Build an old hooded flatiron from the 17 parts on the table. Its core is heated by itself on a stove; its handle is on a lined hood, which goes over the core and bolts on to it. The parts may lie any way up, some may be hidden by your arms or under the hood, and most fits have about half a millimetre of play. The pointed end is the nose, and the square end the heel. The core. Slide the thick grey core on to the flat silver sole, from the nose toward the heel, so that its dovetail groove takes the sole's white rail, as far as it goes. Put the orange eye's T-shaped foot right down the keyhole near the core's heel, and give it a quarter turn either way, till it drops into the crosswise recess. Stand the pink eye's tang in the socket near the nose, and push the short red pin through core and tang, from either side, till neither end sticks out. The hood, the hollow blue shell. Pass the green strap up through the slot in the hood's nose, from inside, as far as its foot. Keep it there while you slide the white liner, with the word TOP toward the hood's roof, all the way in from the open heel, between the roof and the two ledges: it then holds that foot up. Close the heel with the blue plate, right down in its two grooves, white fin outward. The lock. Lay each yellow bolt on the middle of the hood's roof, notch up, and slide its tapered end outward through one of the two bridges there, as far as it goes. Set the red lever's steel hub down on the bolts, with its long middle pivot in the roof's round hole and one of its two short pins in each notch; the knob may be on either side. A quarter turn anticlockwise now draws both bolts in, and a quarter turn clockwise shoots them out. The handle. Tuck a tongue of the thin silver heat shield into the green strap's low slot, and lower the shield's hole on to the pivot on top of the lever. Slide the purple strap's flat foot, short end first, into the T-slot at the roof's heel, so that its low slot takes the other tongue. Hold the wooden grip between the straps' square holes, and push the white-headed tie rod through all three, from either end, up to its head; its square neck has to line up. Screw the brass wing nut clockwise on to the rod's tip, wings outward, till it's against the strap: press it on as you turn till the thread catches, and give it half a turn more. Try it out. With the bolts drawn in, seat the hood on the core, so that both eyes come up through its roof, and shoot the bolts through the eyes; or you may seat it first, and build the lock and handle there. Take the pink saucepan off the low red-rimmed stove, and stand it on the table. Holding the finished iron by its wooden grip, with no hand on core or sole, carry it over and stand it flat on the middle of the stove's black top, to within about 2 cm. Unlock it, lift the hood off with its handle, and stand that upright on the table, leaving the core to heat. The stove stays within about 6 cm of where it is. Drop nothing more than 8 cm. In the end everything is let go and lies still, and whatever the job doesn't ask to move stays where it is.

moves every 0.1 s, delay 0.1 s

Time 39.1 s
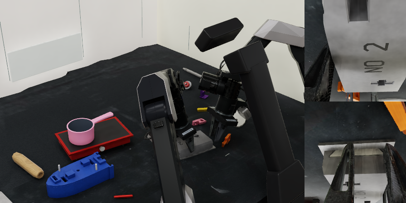C529 R552706559474595484544498410043 L529709547524596511448503586072

R506490517499501503506 L503500508499491501490
R509492518 L503500509499492502490
R508492515 L503500507500494502490
R505492511 L501500506500495501490
R501493506 L501500506500494501490
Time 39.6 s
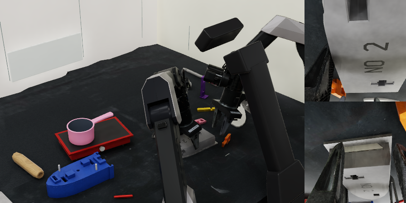C529 R556705566473595484544497410049 L532709551522597513438504579072

R500493502 L500500507500493501490
R499494501 L502500507500493501490
R498493501 L501500507500493502490
R498494500 L502500507500494502490
R498494500 L501500506500495501490
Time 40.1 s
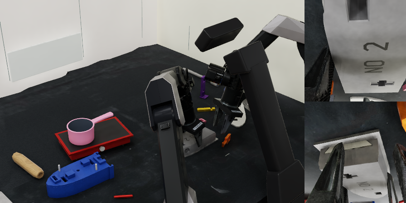C529 R556705566472595484544498410049 L534709554520597515429504570072

R498495500 L499500504500497501490
R498497500 L498500502
R498498500 L498500501
L497500500
L497500500
